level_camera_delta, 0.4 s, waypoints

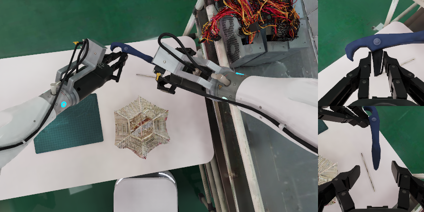R 45 554 164, -45 80 40, 45 -18 88, 54. L -81 634 213, 49 62 62, 83 -11 -54, 20. Camera 865, 7 100 7, 100 -7 0

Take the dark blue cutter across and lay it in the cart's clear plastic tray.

R501503504500502501501 L508500500499501497493
